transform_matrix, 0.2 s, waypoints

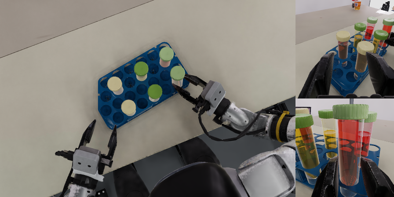R 252 -123 74, 86 51 -4, 51 -86 1, 28. L 220 91 151, 74 -65 -19, -66 -75 0, 43. Camera 136 23 847, 14 -7 -99, -43 -90 0
right matrix: 0.034 0.510 0.859 0.252 0.027 -0.860 0.509 -0.123 0.999 0.006 -0.043 0.074; gripper: 0.028
left matrix: 0.141 -0.663 0.736 0.220 -0.125 -0.749 -0.651 0.091 0.982 0.000 -0.189 0.151; gripper: 0.043

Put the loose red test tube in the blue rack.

right matrix: -0.018 0.509 0.861 0.248 0.002 -0.861 0.509 -0.125 1.000 0.011 0.015 0.066; gripper: 0.015
left matrix: 0.141 -0.662 0.736 0.220 -0.124 -0.749 -0.650 0.091 0.982 0.000 -0.187 0.151; gripper: 0.044
